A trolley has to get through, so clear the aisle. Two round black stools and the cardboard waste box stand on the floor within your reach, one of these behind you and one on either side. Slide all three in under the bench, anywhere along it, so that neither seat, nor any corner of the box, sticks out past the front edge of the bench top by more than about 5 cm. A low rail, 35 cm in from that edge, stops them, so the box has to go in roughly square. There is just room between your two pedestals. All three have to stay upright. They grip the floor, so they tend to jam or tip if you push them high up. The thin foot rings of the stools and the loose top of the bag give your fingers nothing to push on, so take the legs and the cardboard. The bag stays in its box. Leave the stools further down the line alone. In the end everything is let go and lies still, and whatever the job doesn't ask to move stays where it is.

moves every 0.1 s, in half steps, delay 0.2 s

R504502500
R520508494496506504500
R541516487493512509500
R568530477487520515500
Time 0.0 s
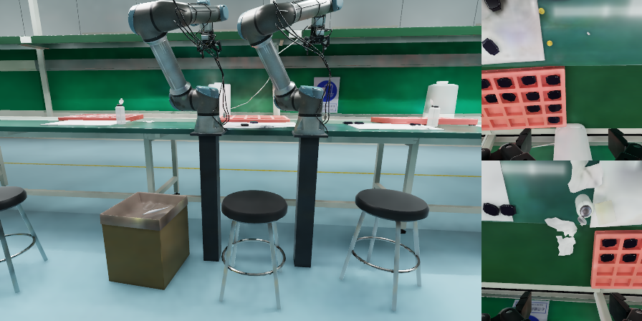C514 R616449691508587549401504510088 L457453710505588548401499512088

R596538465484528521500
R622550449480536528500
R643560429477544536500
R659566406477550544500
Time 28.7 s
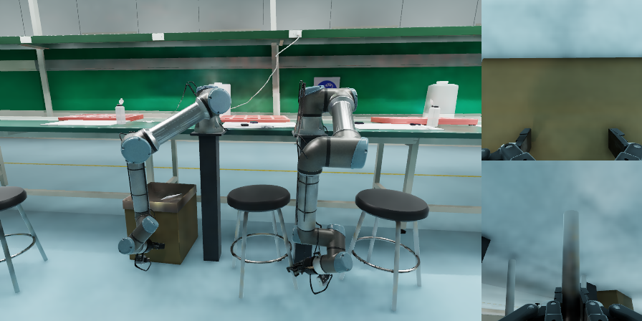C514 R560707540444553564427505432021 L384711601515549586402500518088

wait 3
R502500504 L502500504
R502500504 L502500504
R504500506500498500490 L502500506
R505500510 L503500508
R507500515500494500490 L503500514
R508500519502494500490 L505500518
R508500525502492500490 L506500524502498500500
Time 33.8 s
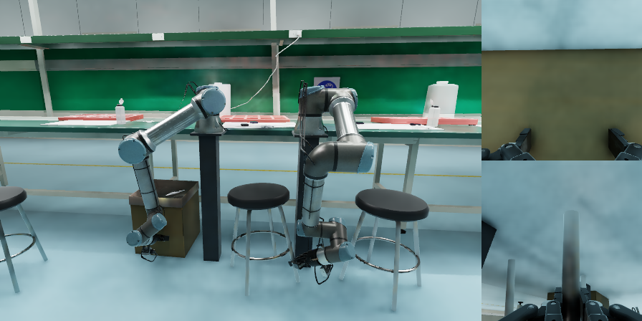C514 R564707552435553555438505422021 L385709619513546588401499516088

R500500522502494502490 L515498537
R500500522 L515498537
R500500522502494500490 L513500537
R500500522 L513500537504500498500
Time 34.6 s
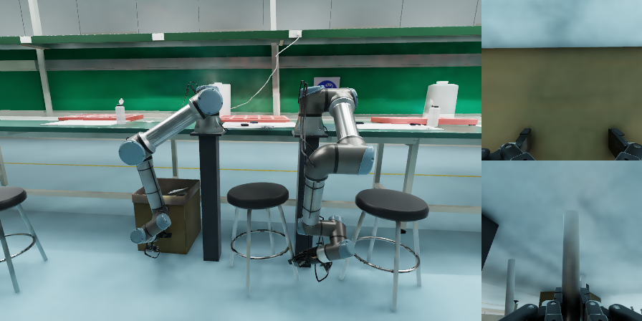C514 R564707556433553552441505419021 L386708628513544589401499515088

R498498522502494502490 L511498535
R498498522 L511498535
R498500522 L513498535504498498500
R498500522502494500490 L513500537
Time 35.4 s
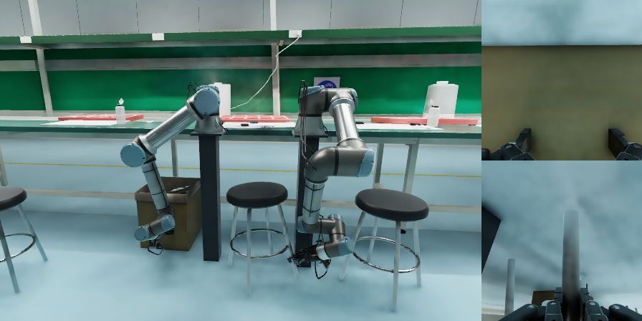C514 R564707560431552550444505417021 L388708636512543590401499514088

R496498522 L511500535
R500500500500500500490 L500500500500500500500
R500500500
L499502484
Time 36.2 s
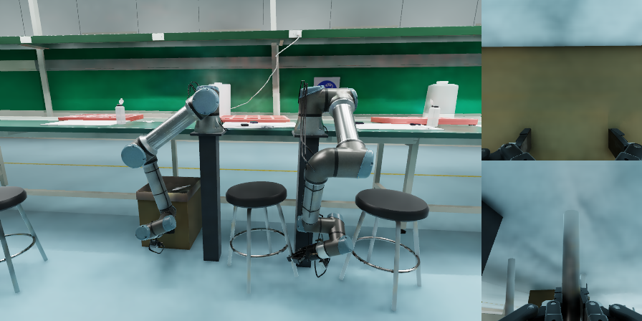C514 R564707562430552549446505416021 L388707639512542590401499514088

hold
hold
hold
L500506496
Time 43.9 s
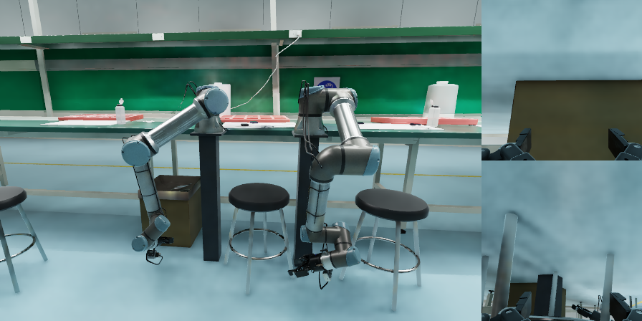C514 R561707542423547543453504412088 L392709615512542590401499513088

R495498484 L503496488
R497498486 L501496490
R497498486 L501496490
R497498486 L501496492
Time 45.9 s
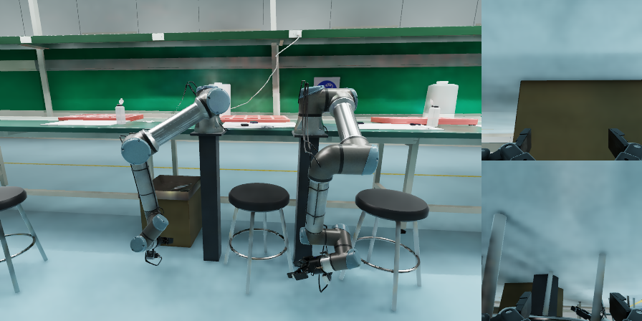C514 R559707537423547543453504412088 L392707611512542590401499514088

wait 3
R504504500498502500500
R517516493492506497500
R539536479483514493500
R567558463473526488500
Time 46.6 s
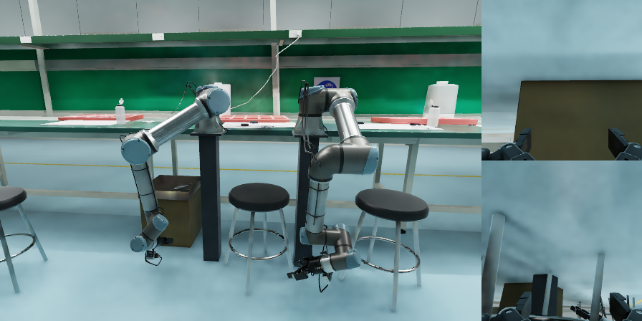C514 R559707537423547543453503412088 L392707611512542590401500514088

R598576444463538485500
R633590430456552481500
R666596413450564478500
R699594403450576476500
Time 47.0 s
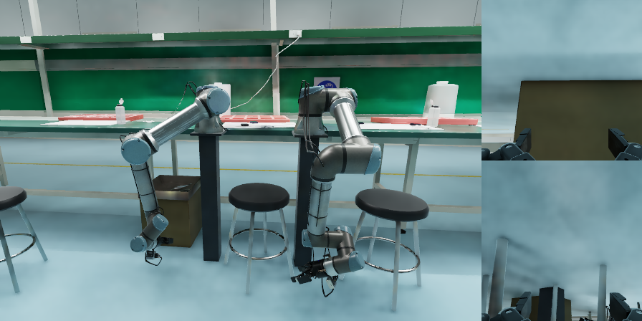C514 R566713533429554545445497417088 L392707611512542590401500514088

R730584392452584474500
R688560415464568479500
R708546412468572478500
R726530409474578478500
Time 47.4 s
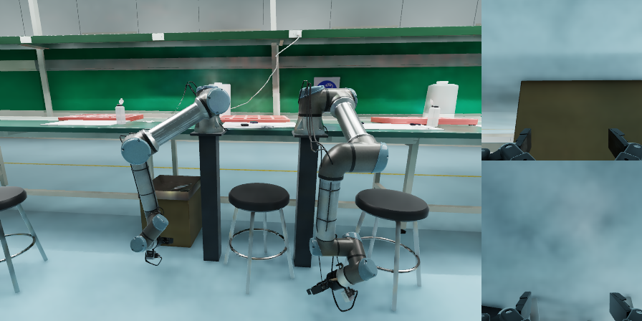C514 R584723524446568549426488434088 L392707611512542590401499514088

R757514402478588478500
R711506422485570481500
R723490421489574483500
R729474424495574482500
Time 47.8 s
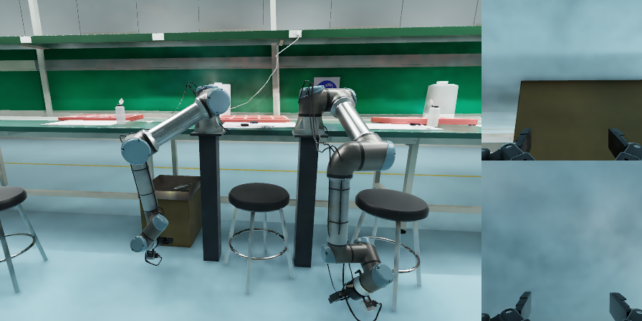C514 R609729513469579553408489462088 L392707611512542590401499514088

R741460423501576482500
R741448427505576482500
R722442435509568483500
R687444448509556487500
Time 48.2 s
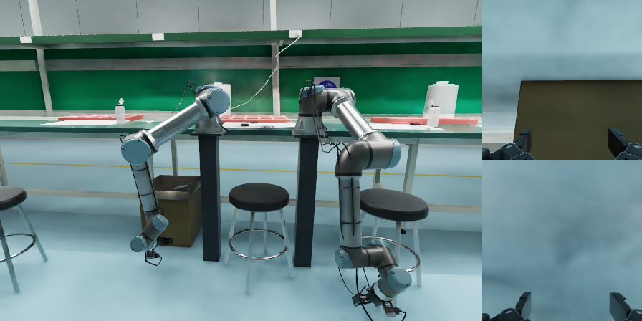C514 R640727503495583556400496497088 L392707611512542590401499514088

R639454461509542489500
R592468475506526494500
R555480484504516496500
R529490490502508498500
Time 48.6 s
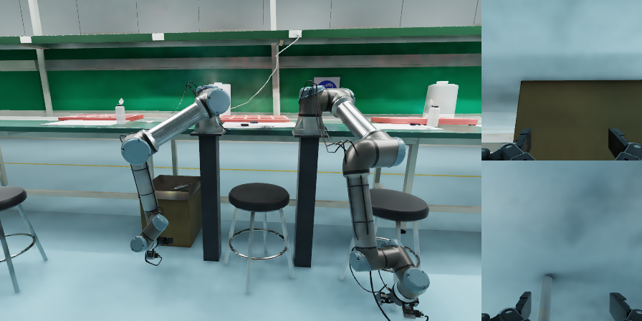C514 R661721497512581557402501520088 L392707611512542590401499514088

R515494493
R510496495
R506498498
hold
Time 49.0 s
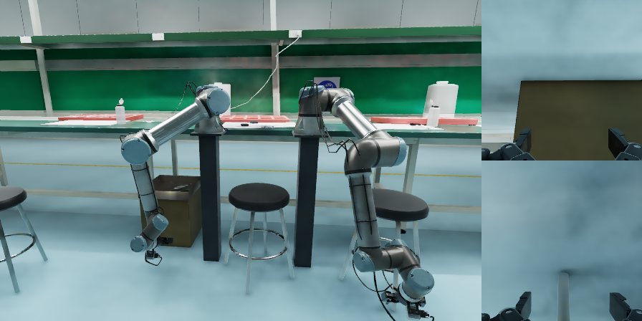C514 R668719495517580557404502526088 L392707611512542590401499514088

hold
hold
hold
hold
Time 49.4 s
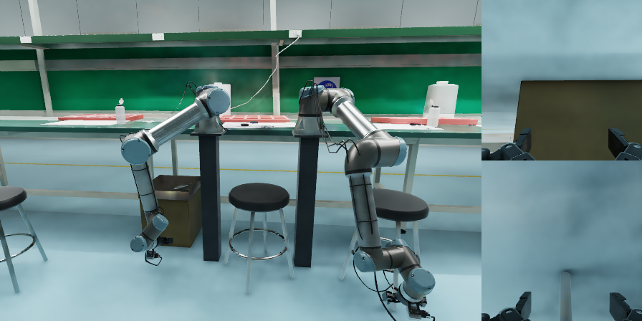C514 R668719494518580557404502527088 L392707611512542590401499514088

hold
L500502494
L498508476498496502500
L498516448496492504500
L499524414492488507500
L509534377491482509500
L520542340487478509500
L537546307485474511500
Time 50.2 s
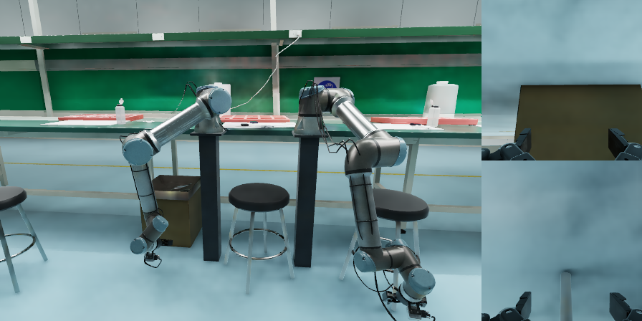C514 R668719494518580557404502527088 L392709605509544589401498511088

L563550277483470511500
L594550254483468511500
L584538307486474507500
L613536299485472507500
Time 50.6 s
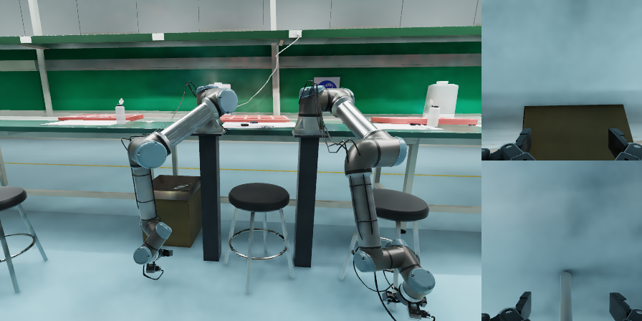C514 R668719494518580557404502527088 L395714584498549587400494501088

L647534296484472505500
L626526338488478505500
L665526327486474503500
L703522328486472503500
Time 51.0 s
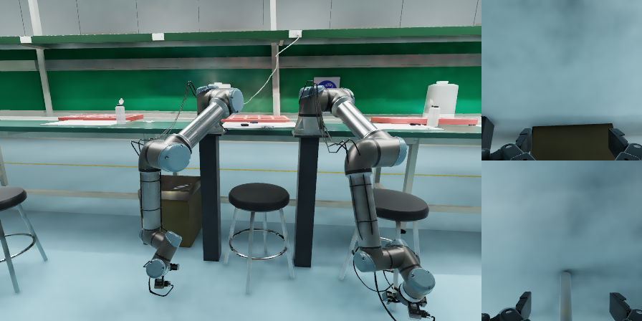C514 R668719494518580557404502527088 L407719558486554583401490490088

L672516364488478503500
L712514365488474501500
L747510379488474501500
L704506408492478501500
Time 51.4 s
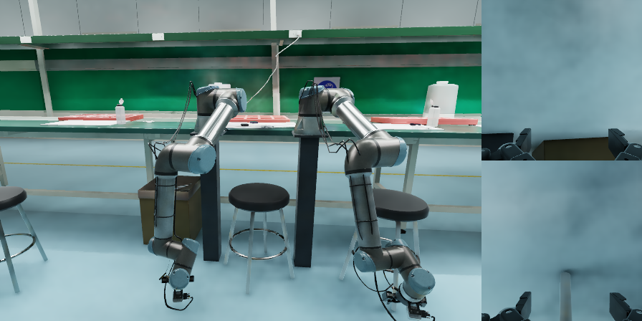C514 R668719494518580557404502527088 L425721540478558578403488481088

L739502420492476501500
L762498440492476501500
L714498460494480500500
L737494476494480498500
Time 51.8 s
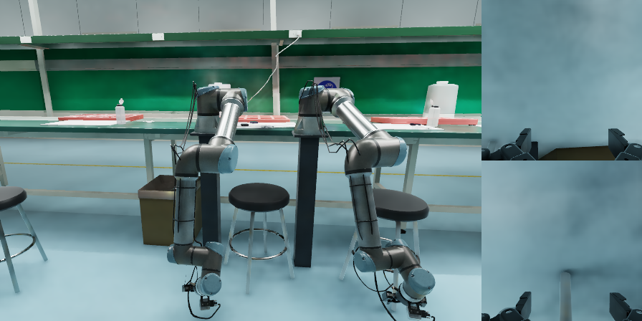C514 R668719494518580557404502527088 L450722526470561573405487472088

L744490495494480498500
L756486513494480498500
L702488517496484500500
L691488530496484500500
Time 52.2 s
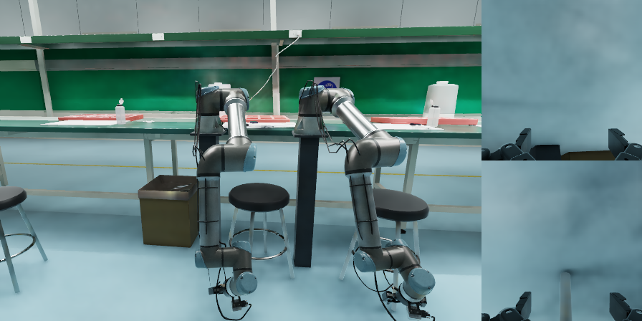C514 R668719494518580557404502527088 L479721521464563568408486464088

L667488537498486500500
L649488539498488500500
L617490535500490500500
L578494526500494500500
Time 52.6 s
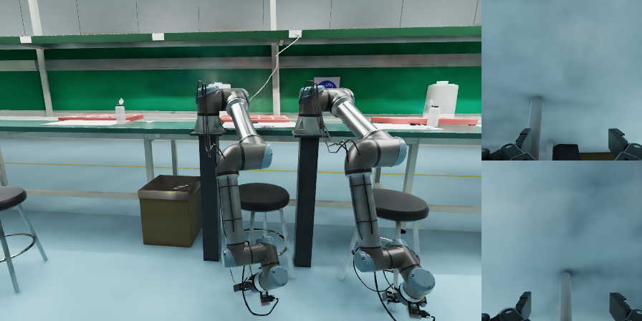C514 R668719494518580557404502527088 L506720523459565564411485457088

L545498517
L525500510
L513500507
L506500504
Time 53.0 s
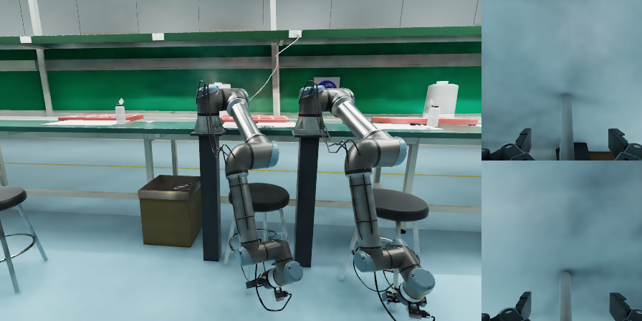C514 R668719494518580557404502527088 L518719526457565562412485454088

L502502504
hold
hold
hold
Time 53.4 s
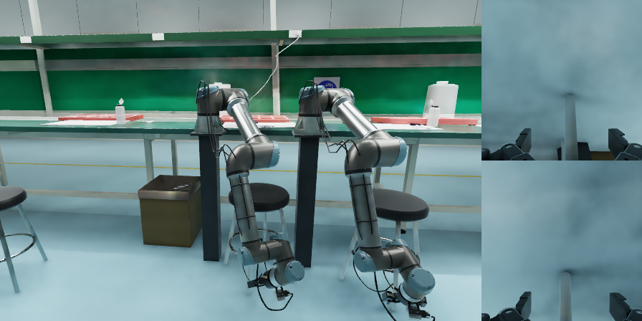C514 R668719494518580557404502527088 L519719527457565562412485454088

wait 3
R503502512500500500464 L492502507500500500465
R508506521500500500464 L485504513498500500465
R513508533500500500464 L478506522498500498465
R515508535 L477504520
R517510539500500500472 L475506520498500498478
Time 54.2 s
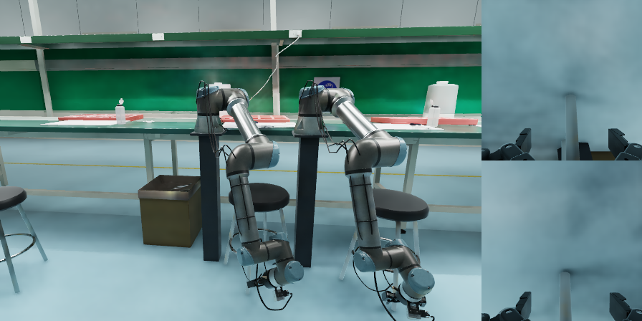C514 R668719495518580557404502527088 L518719528457565562412485454088

R517512539500502500488 L476508522498500498493
R517512539 L476510522
R515514539 L478512522
R513516537 L479514520
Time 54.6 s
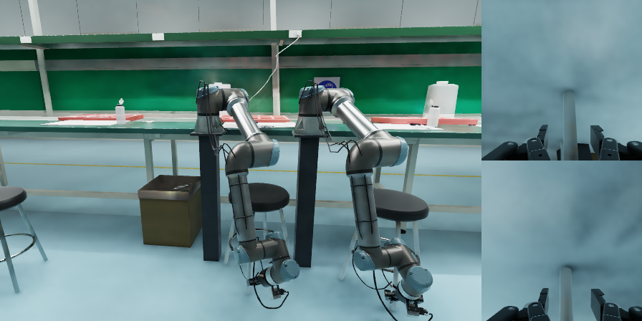C514 R670720499517580557404502527052 L515720531457566562412486454053

R511518537 L483514517
R511520535 L485514517
R510520531 L485516519
R510518529 L485516519
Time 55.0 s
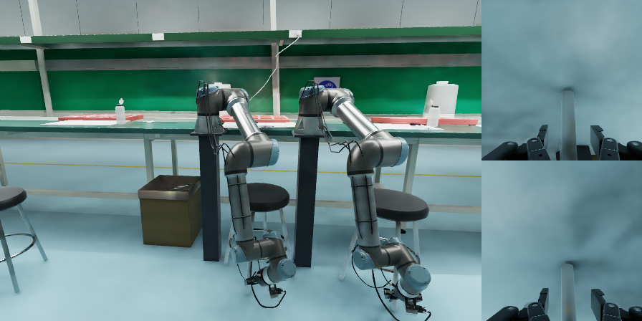C514 R672722504518580557404502527052 L513722534457566562412486454053

R508516525 L487516517
R508516521 L489514515
R507514517 L489514515
R505514516 L491512513498498500500
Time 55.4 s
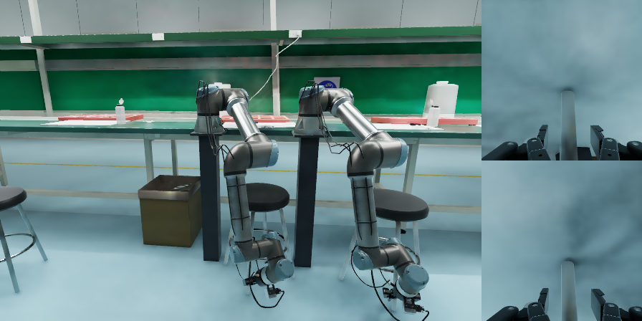C514 R673724507518580557404502527052 L511724536457566562412486455053

R505512514 L493510511
R505512514 L493510511
R505512512 L493508511
R505510512 L495508508
